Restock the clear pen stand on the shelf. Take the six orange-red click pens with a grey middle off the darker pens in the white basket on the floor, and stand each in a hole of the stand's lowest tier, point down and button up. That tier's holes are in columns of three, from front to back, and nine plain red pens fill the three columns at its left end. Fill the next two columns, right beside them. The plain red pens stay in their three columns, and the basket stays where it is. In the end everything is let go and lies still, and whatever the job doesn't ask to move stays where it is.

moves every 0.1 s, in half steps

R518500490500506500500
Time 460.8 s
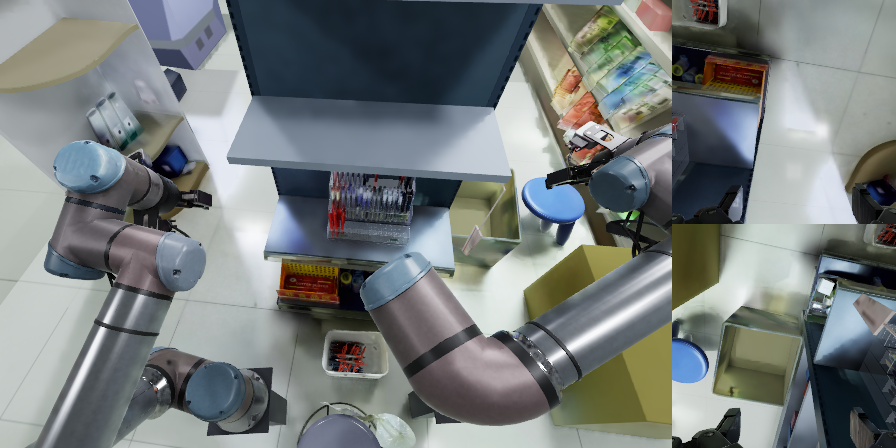C556 R636642372499587548400502494088 L413646361498589546400499496088

R566500462500520500500
R624500418500540500500
R676502371498560502500
R705502331498572502500
R663502358498558502500
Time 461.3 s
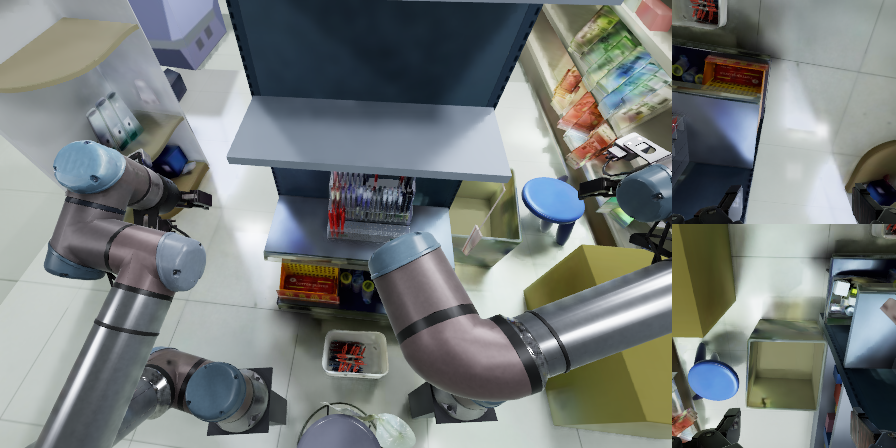C556 R654642359509588547401502516088 L413646361498589546400499496088

R648502352498556502500
R610500378500544500500
R576500411500532500500
R548498444500520500500
R524500469500510500500
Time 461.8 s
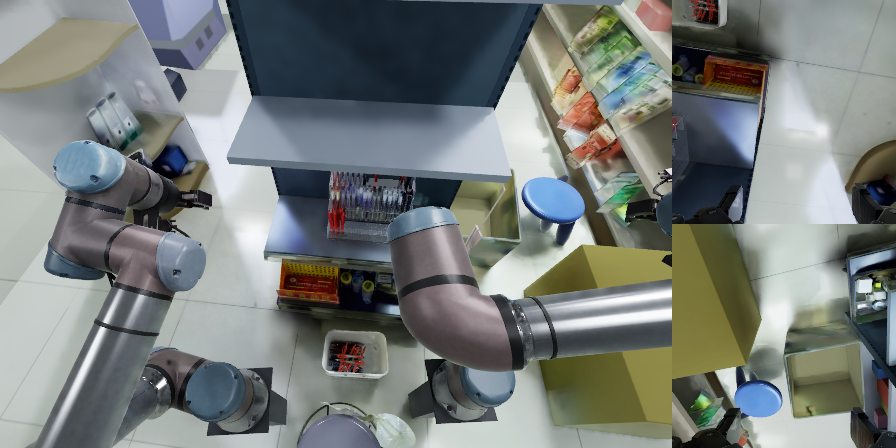C556 R670642342518588544407501536088 L413646361498589546400499496088

R511500486
R505500493
R504500497
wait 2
L504504501500502502500
L513514506497512507500
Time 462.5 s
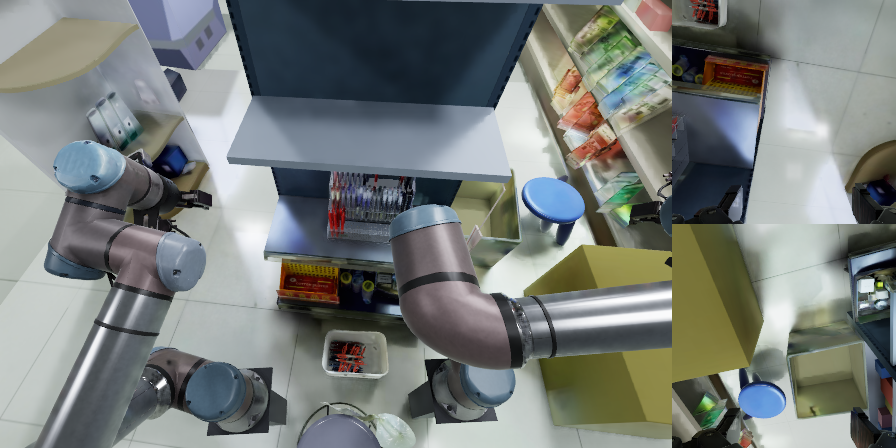C556 R671642341519588544407501537088 L413647361498589546400499496088

L531532512495524515500
L551552519493540524500
L574574526491558534500
L597594528489576545500
L620612527487594556500
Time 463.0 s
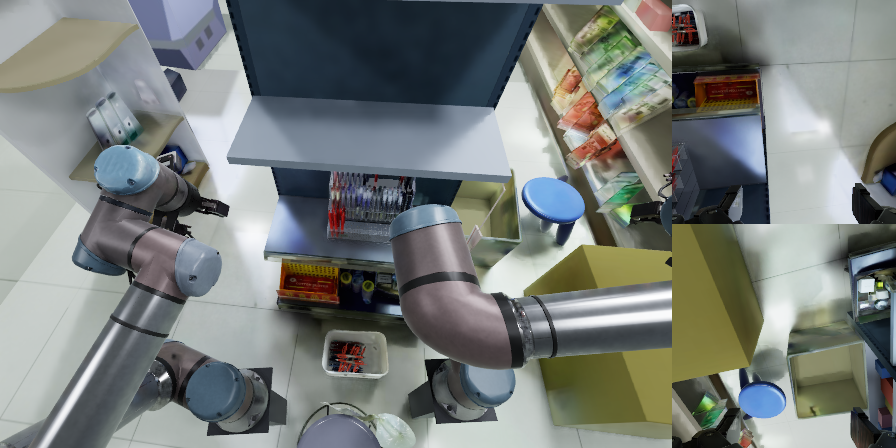C556 R671642341519588544407501537088 L421655364496590543403486519088

L639626523487608566500
L654636516488622574500
L668644505490634582500
L676646494493644587500
L684646480496650593500
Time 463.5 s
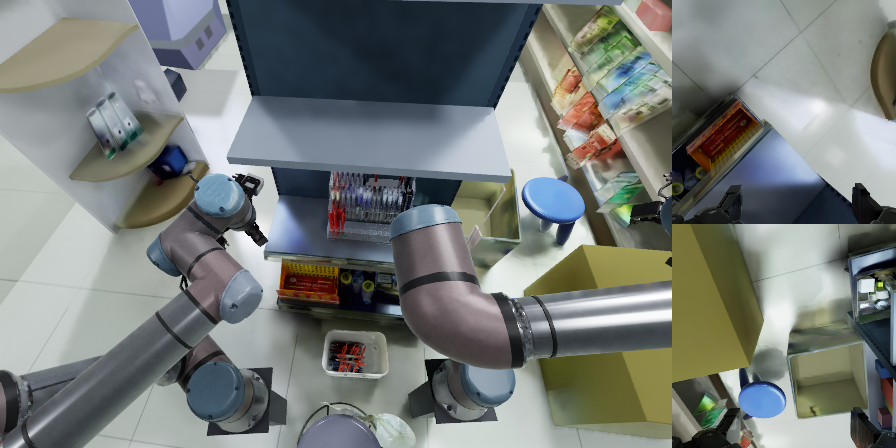C556 R671642341519588544407501537088 L444675366488590543445458572088

L685642467501656598500
L685634455506658601500
L681626446510660602500
L675616437516658603500
L667604428520654600500
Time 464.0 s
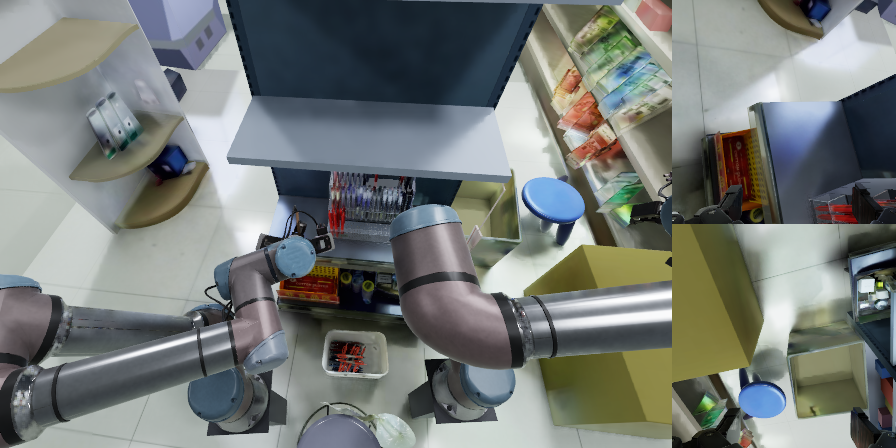C556 R671642341519588544407501537088 L472695360484580557538451579088

L658592422525648597500
L647580418528640592500
L635568418533628585500
L621556419534616577500
L605546424534602567500
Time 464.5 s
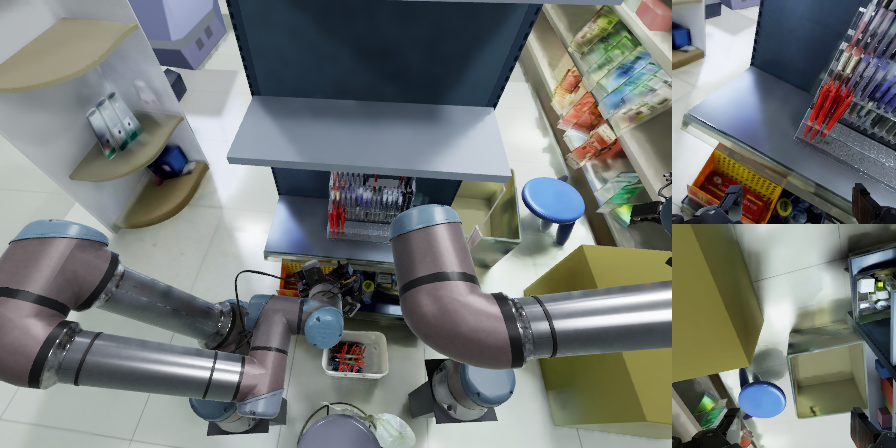C556 R671642341519588544407501537088 L493707348498566575595477523088

L588536432531588555500
L570528443527570544500
L551520457520550531500
L531512473512532520500
L519506484509518513500
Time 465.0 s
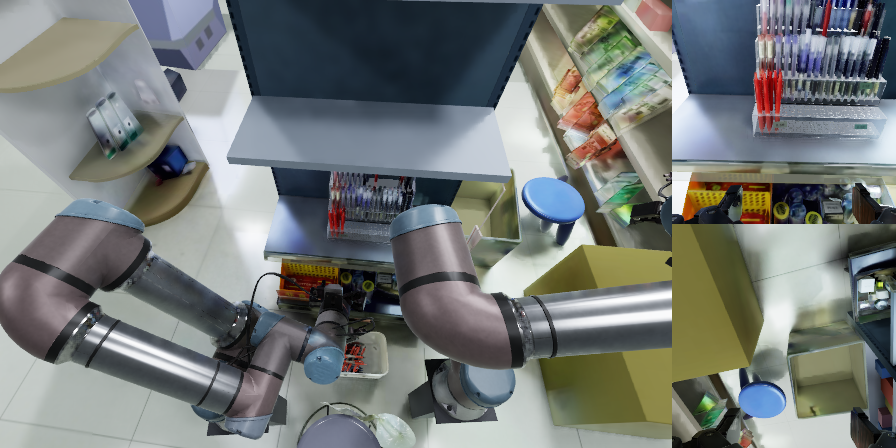C556 R671642341519588544407501537088 L503711340512557581599498487088

L511502492504510507500
L505502497
hold
hold
hold
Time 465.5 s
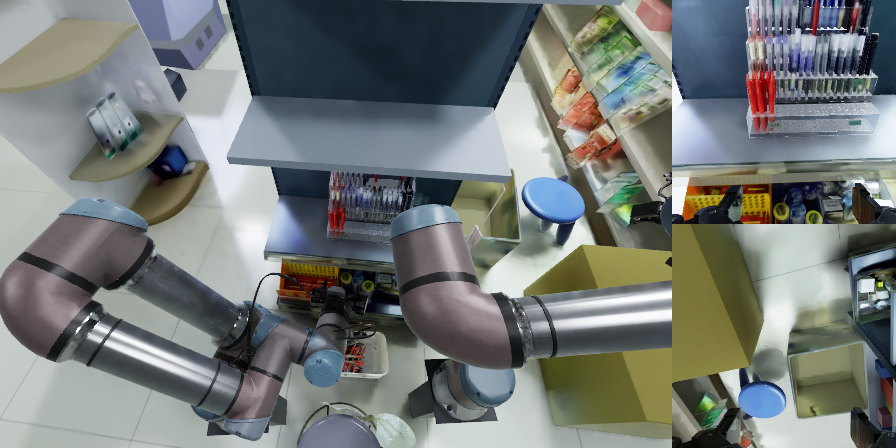C556 R671642341519588544407501537088 L504712339513556582599500484088

hold
L502502500500498498500
L504508497497494496500
L509518494493490493500
L518530488486484489500
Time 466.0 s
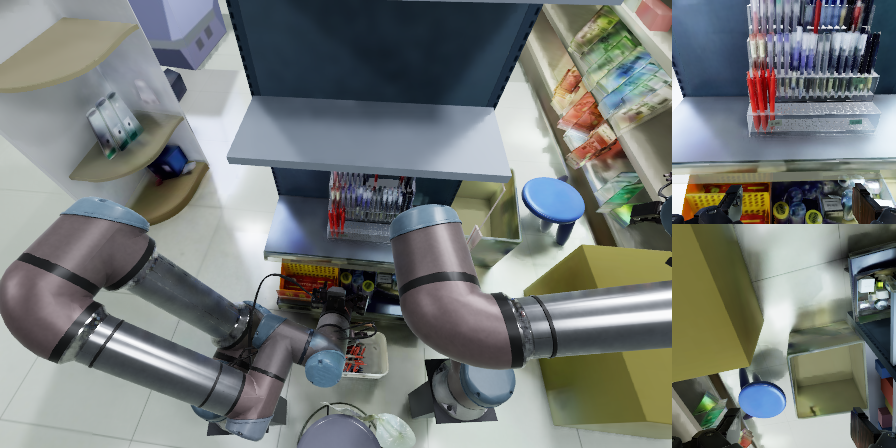C556 R671642341519588544407501537088 L505713339512557581599499486088

L527546482481476485500
L537562478474468481500
L546580475469462478500
L554600473466456472500
L562620471461450469500
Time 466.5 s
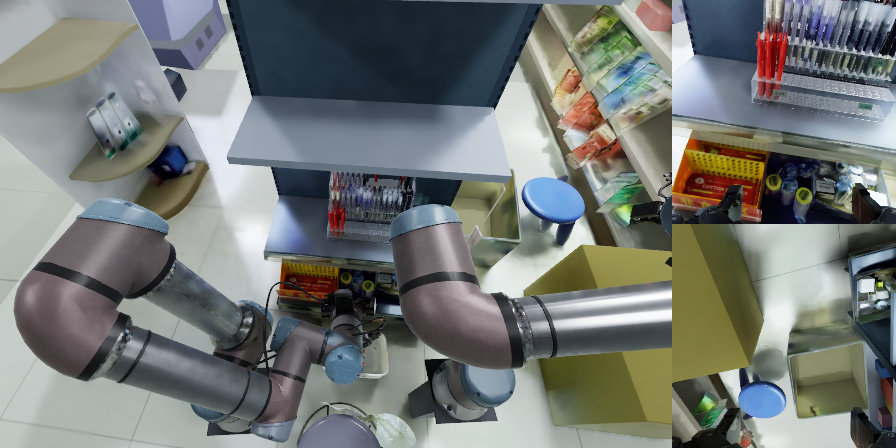C556 R671642341519588544407501537088 L509721336506565576600490500088

L570642472458444465500
L574662473456440464500
L577682475454436462500
L575702477454432462500
L571718480451430461500
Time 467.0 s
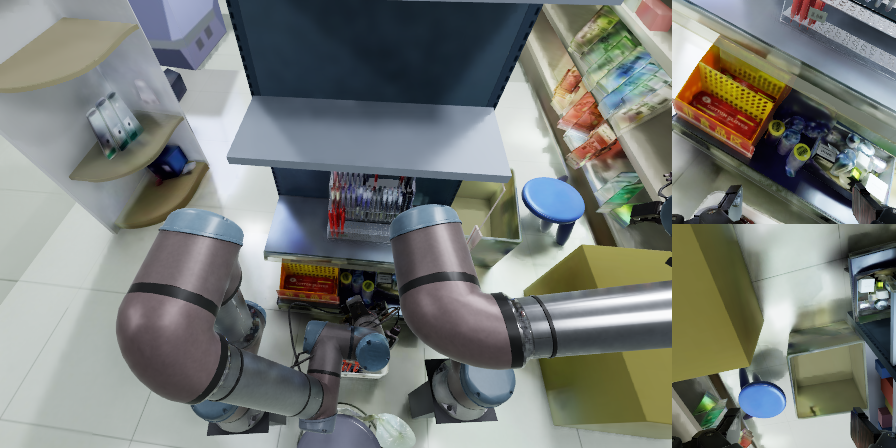C556 R671642341519588544407501537088 L521747332498582558590476537088

L564730483451428461500
L553740488451428461500
L541746490453428460500
L527748491454428462500
L510744490454430464500
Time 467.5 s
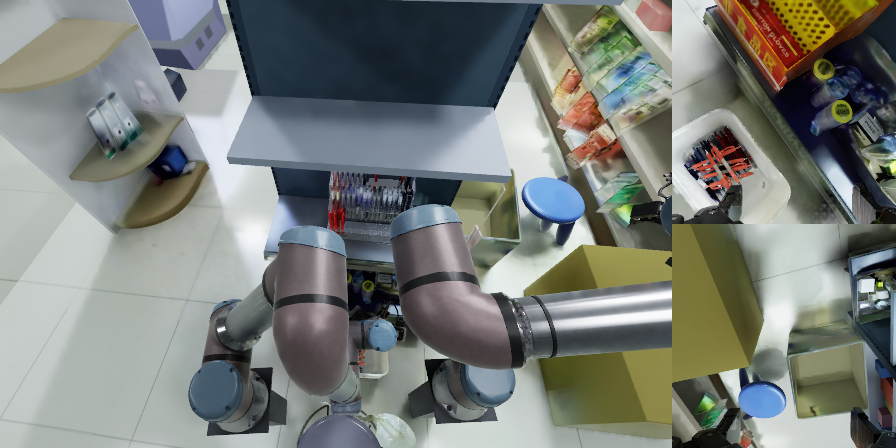C556 R671642341519588544407501537088 L528783330499594535563474573088

L494736489457432466500
L479722488459436467500
L469706486462440471500
L458688484464446472500
L454666483467450476500
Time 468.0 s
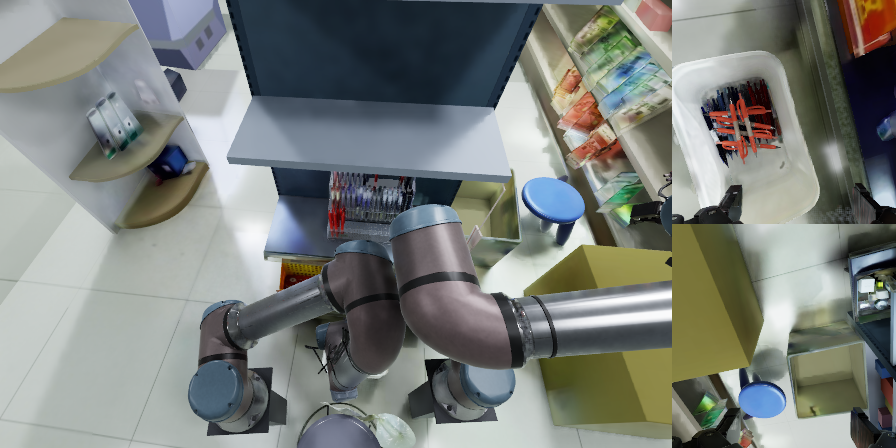C556 R671642341519588544407501537088 L525816329506599516532483593088

L451642481469456480500
L453618481474464483500
L460592483479472486500
L471564487486480491500
L480540492491486494500
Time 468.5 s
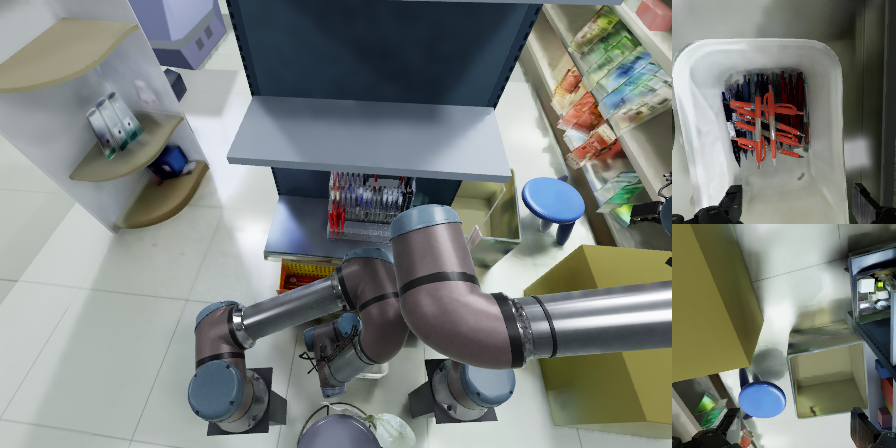C556 R671642341519588544407501537088 L519832326513599505514493599088

L489524494495492497500
L495512497
L500506498
hold
hold
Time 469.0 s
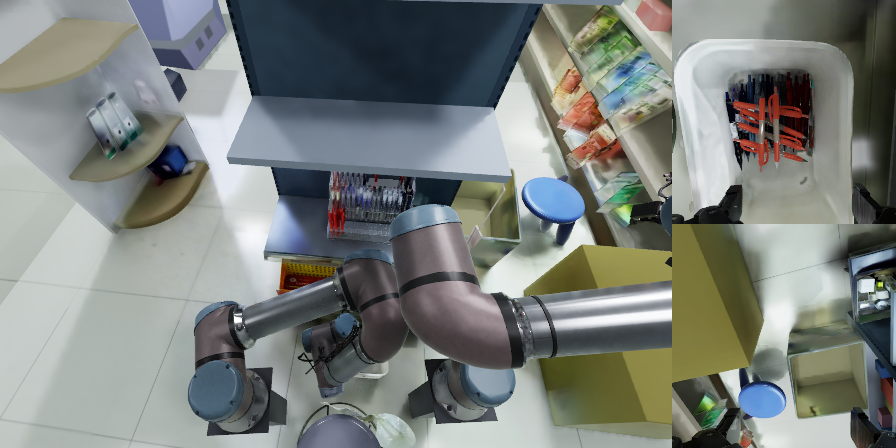C556 R671642341519588544407501537088 L518834326514599504512494599088

hold
L502504498500500500460
L500504498500500500460
L500506498500500500460
L500506498
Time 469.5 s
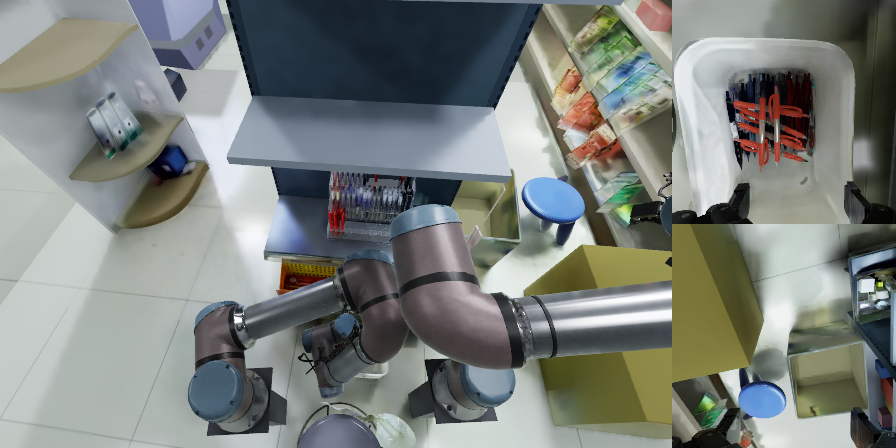C556 R671642341519588544407501537088 L518835326514599504512495599071

L500506500500500500460
L500506500500500500460
L498508500500500500466
L498506500500500500468
L498506498500500500475
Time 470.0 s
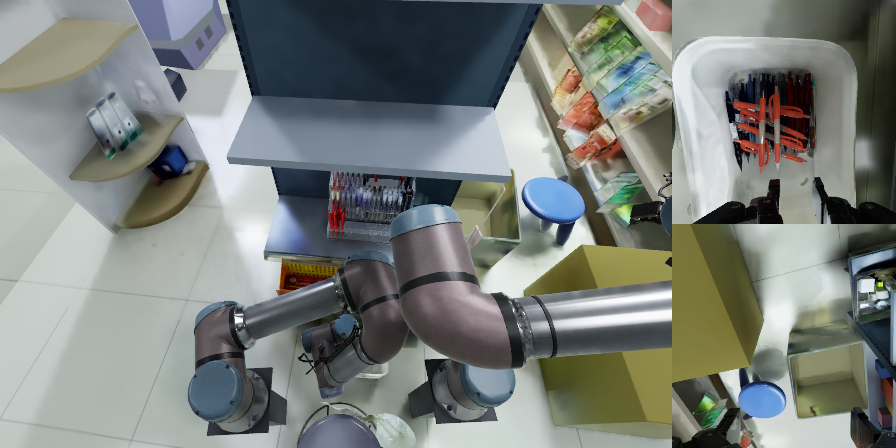C556 R671642341519588544407501537088 L518836325514599504511495599024

L498506498500500500487
L500508498
L500506500
L500504500
hold
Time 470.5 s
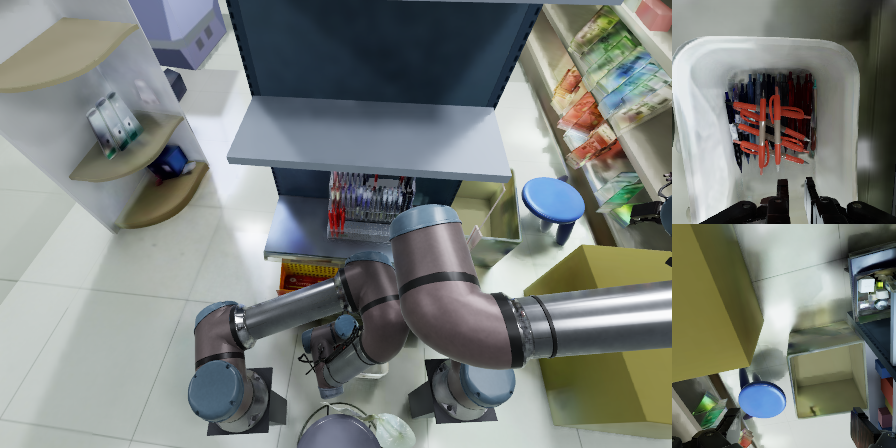C556 R671642341519588544407501537088 L518837325514599504511495599016

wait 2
L500518498
L499562496
L494616491500498498500
L485666485
L474686481500496498500
L469666480
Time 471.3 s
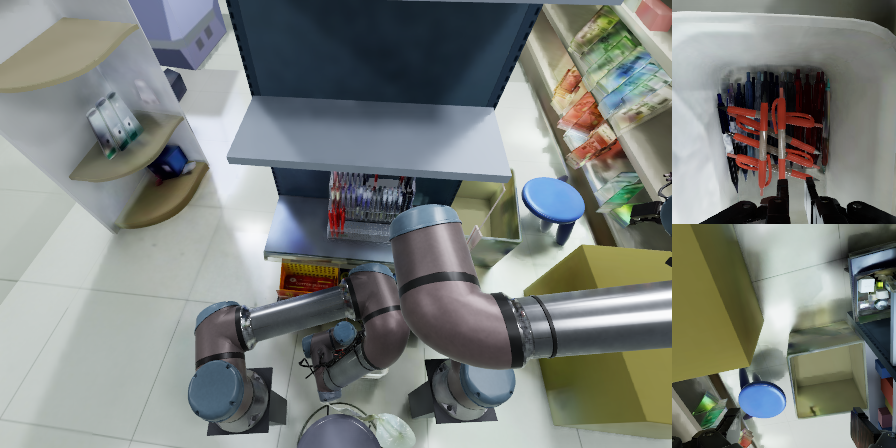C556 R671642341519588544407501537088 L517851324514599504511495599016

L475620485
L482574489
L489538494
L493518497
L498508498
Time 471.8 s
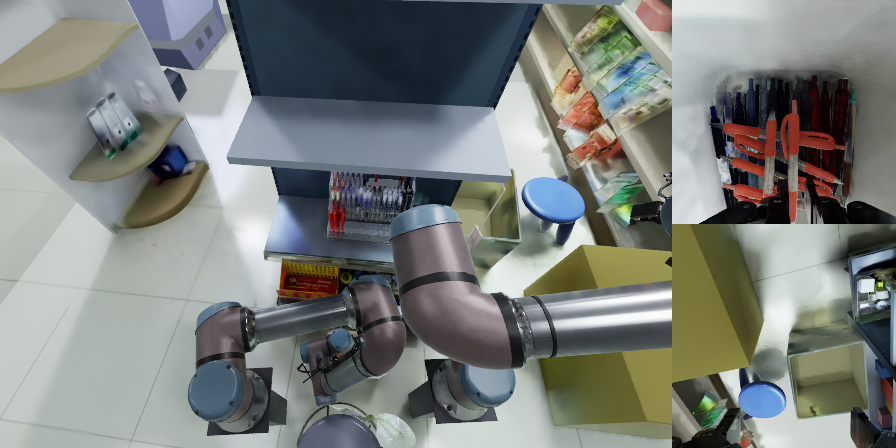C556 R671642341519588544407501537088 L514866322515599504510495599016

hold
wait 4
L500508502
L498514502
L498518502
L498520502
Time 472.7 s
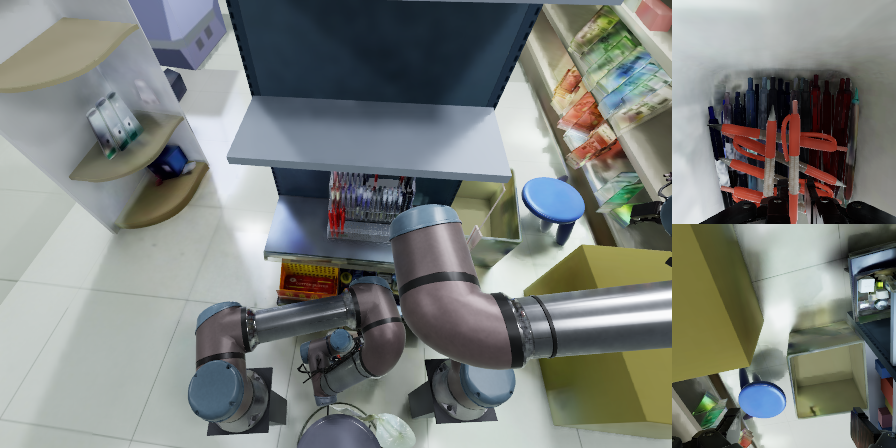C556 R671642341519588544407501537088 L514868322515599504510495599016

L498522500
L498522500
L498520500
L498518500
L498518500
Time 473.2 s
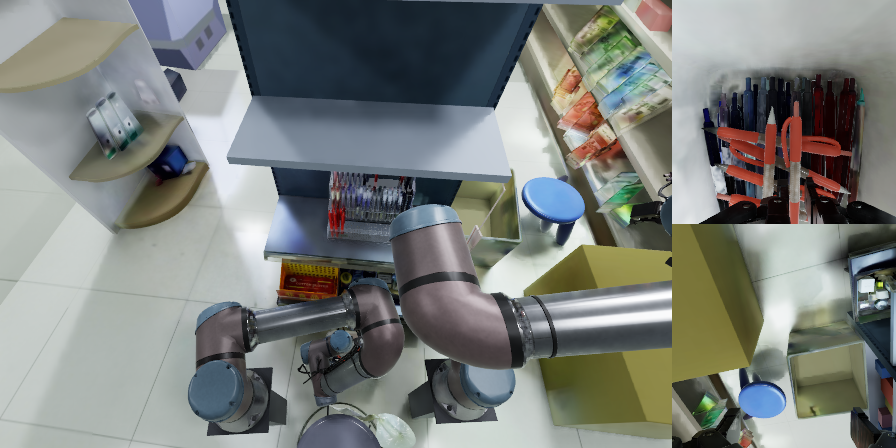C556 R671642341519588544407501537088 L514871322515599504510495599016

L498516500
L498516500
L498512500
L500512500
L500510500
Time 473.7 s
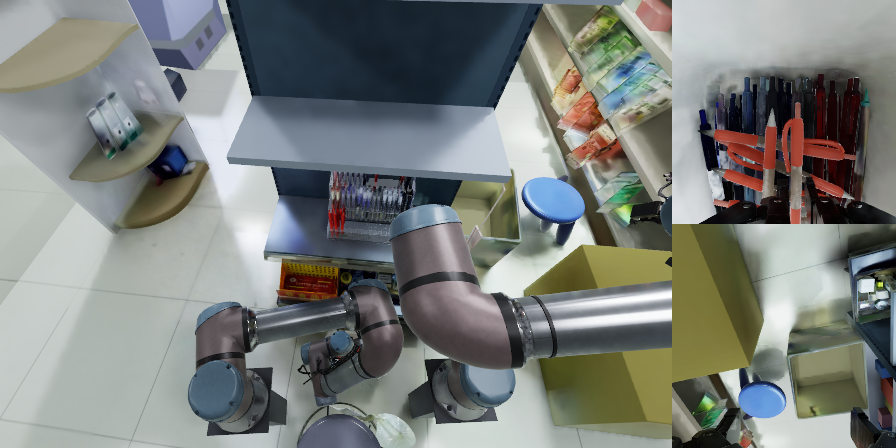C556 R671642341519588544407501537088 L514873322515599504510495599016

L500510500
L498510500
L498508500
L498508500
L498508500
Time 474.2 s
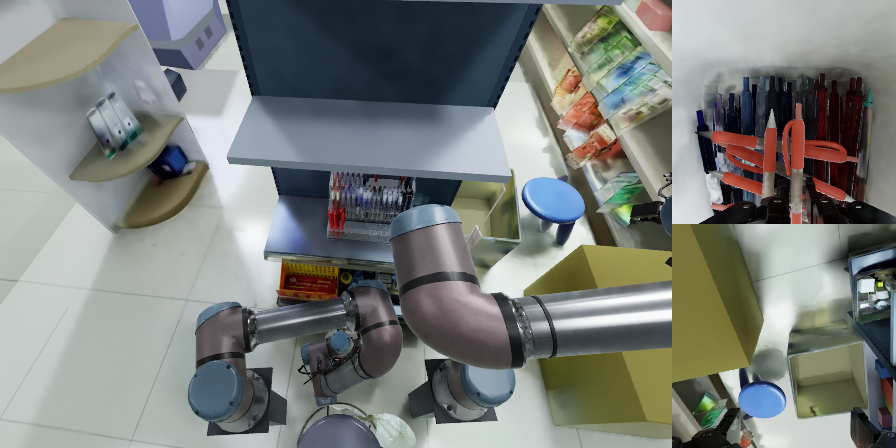C556 R671642341519588544407501537088 L514874322515599504510495599016

L498506500
L498504500500500500485
L498502500500500500485
L500502500500500500485
hold
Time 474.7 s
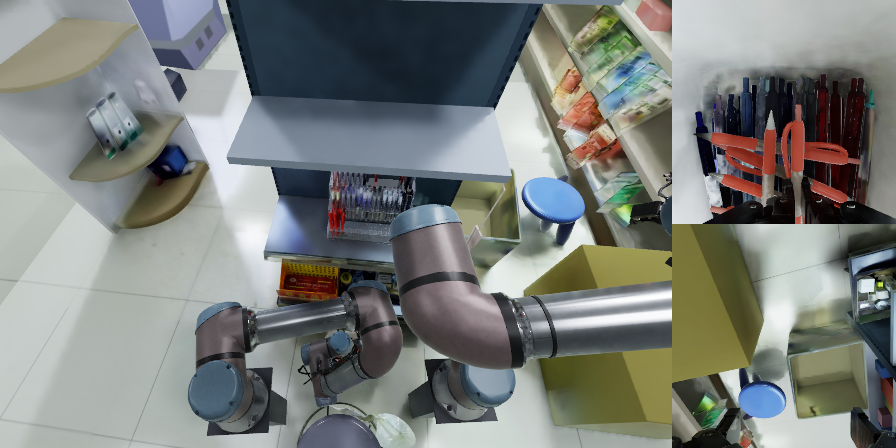C556 R671642341519588544407501537088 L513875322515599504510495599008

L500494500500500500493
L500488500500500500493
L500488500500500500493
L500488502
L504492501
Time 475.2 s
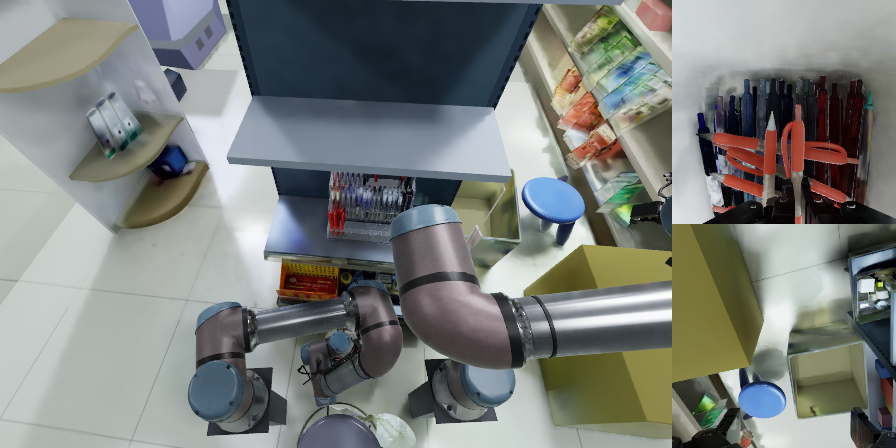C556 R671642341519588544407501537088 L513874322515599504510495599008

L502494502
L502496502
L502496502
L502496502
L502496502
L502498502
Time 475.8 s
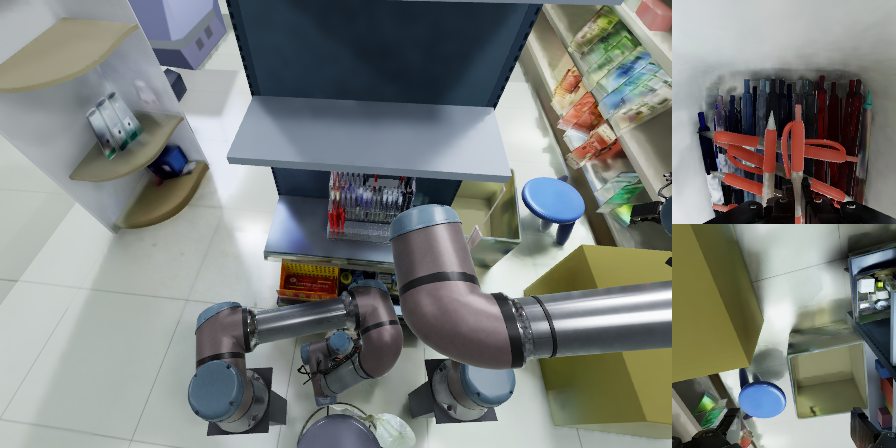C556 R671642341519588544407501537088 L513874322515599504510495599008

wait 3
L504480499
L508432500
L511370502
L506316501
L498292498
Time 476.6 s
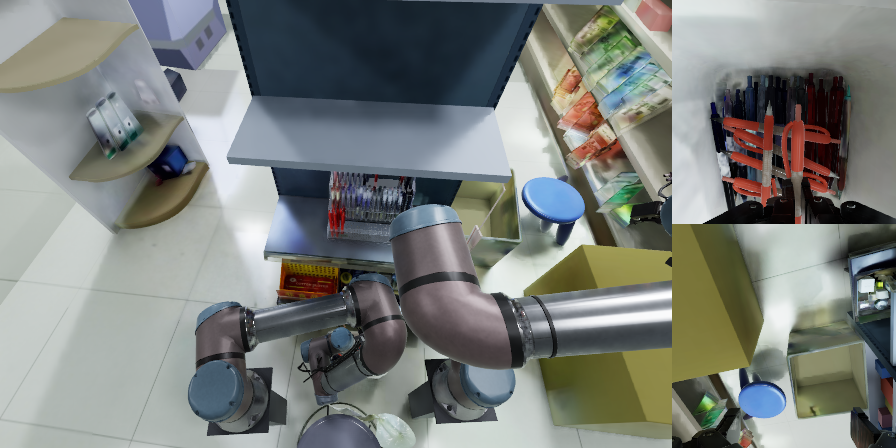C556 R671642341519588544407501537088 L515861323515599504510495599008

L491314498
L489366496
L491418498
L495456497
L498480498
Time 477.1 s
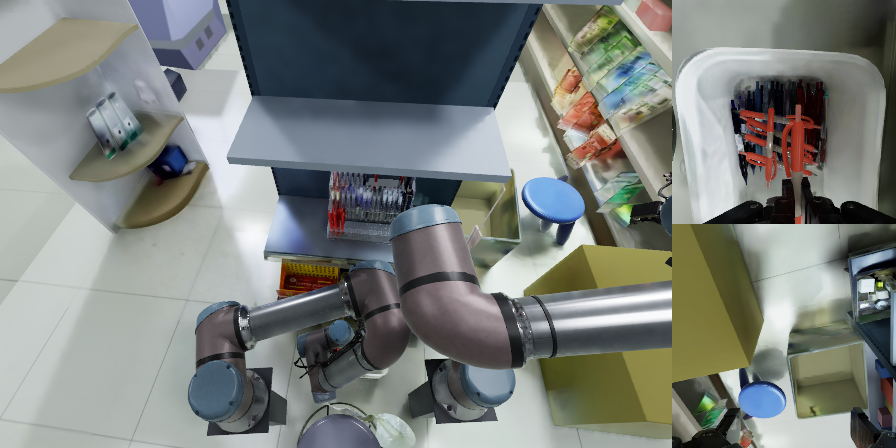C556 R671642341519588544407501537088 L514841323515599504510495599008

L500492498
L500496500
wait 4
L500498502500502502493
L507488507504508501493
L518470519511516502493
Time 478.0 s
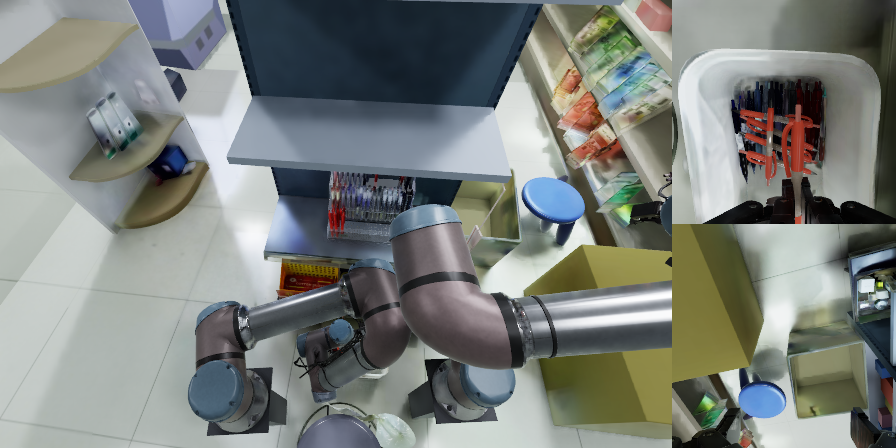C556 R671642341519588544407501537088 L514840323515599504511494599008

L529450531519526502493
L541424545527538505493
L550400555536548505493
L558376566544558508493
L561352573551566510493
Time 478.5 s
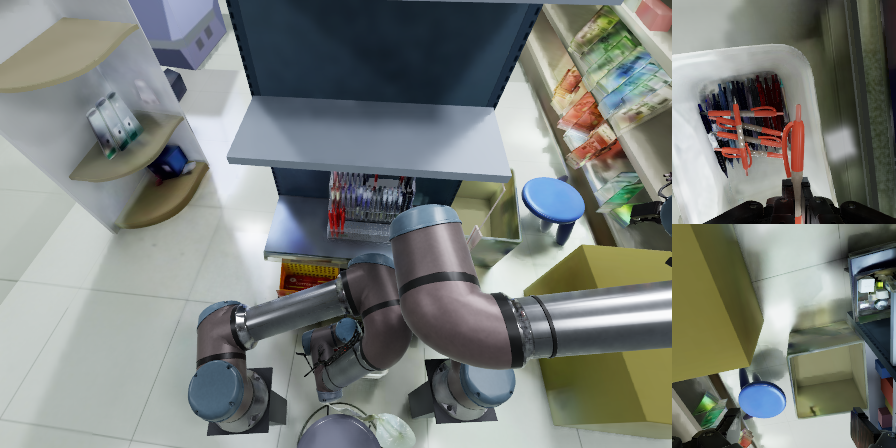C556 R671642341519588544407501537088 L519830329515598514527482595008

L562330577558574515493
L561308580561578521493
L555290581566582526493
L548276580569582531493
L538264576572582535493
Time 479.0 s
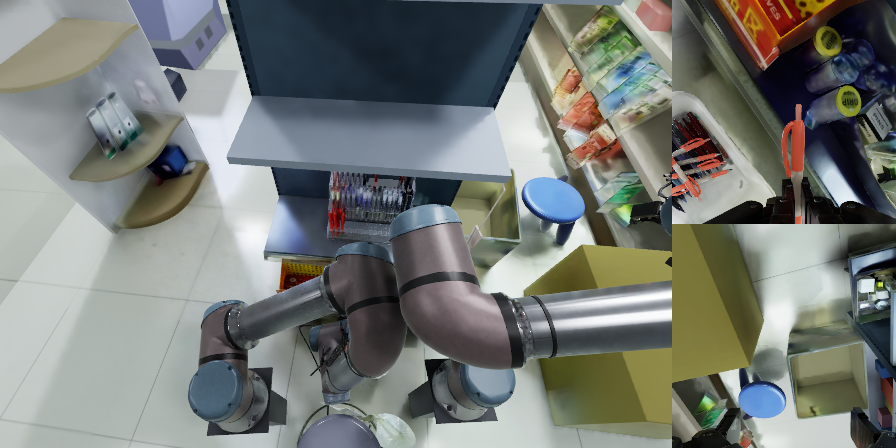C556 R671642341519588544407501537088 L528803341516591538563461567008

L527256572573580541493
L515252566574576544493
L504252560572572547493
L492256555571566549493
L483264546569560550493
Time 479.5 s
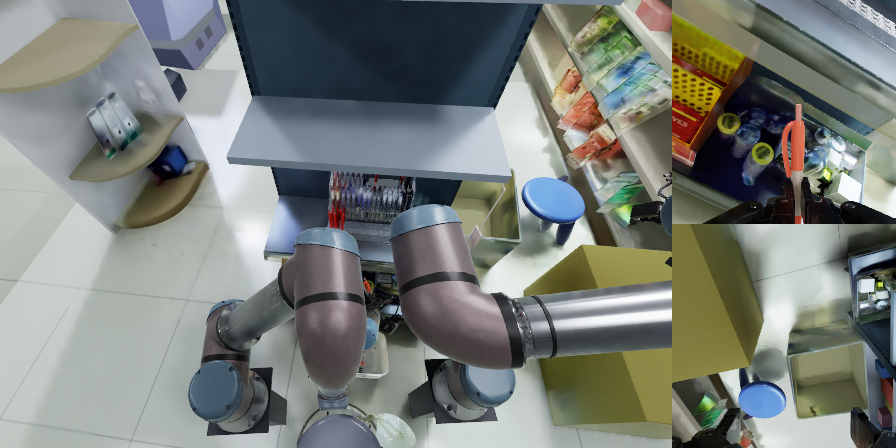C556 R671642341519588544407501537088 L531763352519574565592463515008

L474278542565554550493
L468294535560546547493
L465316529556540546493
L464338523551532541493
L467364519544526536493
